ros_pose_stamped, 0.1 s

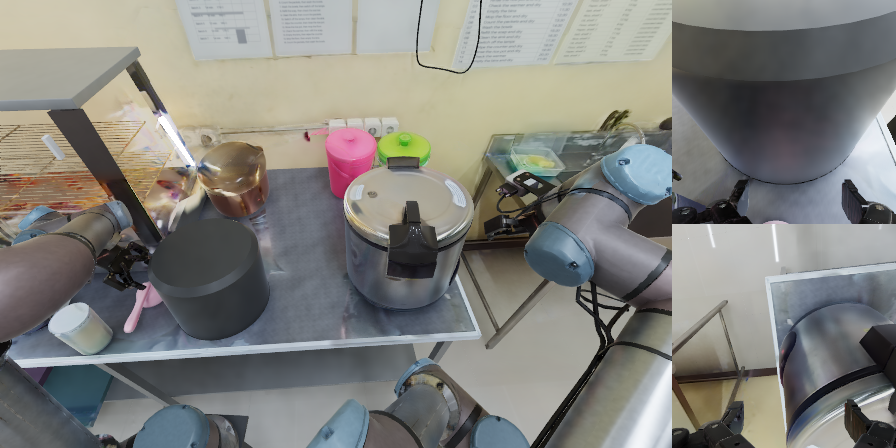R 368 -373 421, 46 0 -89, 0 100 0, 87. L 410 589 139, -1 -59 -81, -100 -4 4, 80. Camera -85 -9 916, 69 3 -72, 4 -100 0
right_pose: {position: {x: 0.3682, y: -0.3734, z: 0.4211}, orientation: {x: 0.001, y: 0.971, z: -0.002, w: 0.238}}
right_gripper: {position: 0.0871}
left_pose: {position: {x: 0.4104, y: 0.5892, z: 0.1386}, orientation: {x: 0.692, y: -0.652, z: 0.209, w: 0.228}}
left_gripper: {position: 0.0801}

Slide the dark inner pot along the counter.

left_pose: {position: {x: 0.4132, y: 0.5887, z: 0.1405}, orientation: {x: 0.713, y: -0.623, z: 0.213, w: 0.244}}
left_gripper: {position: 0.0798}
